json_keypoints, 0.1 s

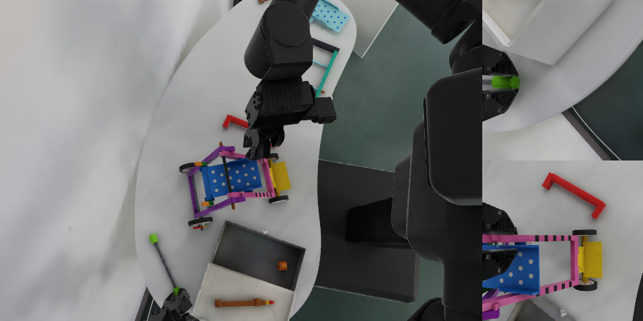R 348 -41 237, 18 11 -98, -40 92 3, 19. L 467 348 19, 13 -21 -97, 77 64 -4, 18. Camera 329 160 963, 5 -23 -97, -98 -21 0
{"right": {"points": [326.2, -53.9, 354.4, 355.9, -58.9, 236.6, 340.1, -22.8, 237.7]}, "left": {"points": [450.7, 372.9, 134.8, 480.9, 359.7, 17.9, 452.1, 335.5, 19.3]}}

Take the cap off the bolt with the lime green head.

{"right": {"points": [326.0, -53.9, 354.3, 356.3, -60.1, 236.4, 339.6, -21.7, 237.6]}, "left": {"points": [451.7, 373.0, 137.0, 475.5, 354.1, 20.4, 460.2, 341.3, 21.1]}}
